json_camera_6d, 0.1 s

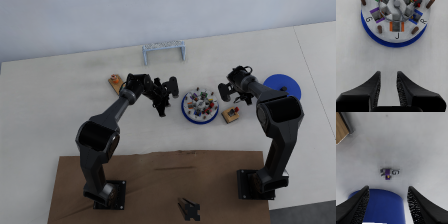R 342 -90 1018, 41 21 89, -22 -92 32, 54. L -4 -43 976, 40 25 88, 14 93 -33, 24. Camera 991, -1 -33 -95
{"right": {"position": [0.342, -0.090, 1.018], "rotation": [-0.887, 0.327, 0.326, -0.221, -0.921, 0.321], "gripper": 0.054}, "left": {"position": [-0.004, -0.043, 0.976], "rotation": [0.905, -0.257, -0.339, 0.144, 0.935, -0.325], "gripper": 0.024}}

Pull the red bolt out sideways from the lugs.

{"right": {"position": [0.325, -0.088, 1.001], "rotation": [-0.925, 0.196, 0.324, -0.094, -0.947, 0.307], "gripper": 0.048}, "left": {"position": [-0.004, -0.043, 0.976], "rotation": [0.905, -0.257, -0.339, 0.144, 0.935, -0.325], "gripper": 0.024}}
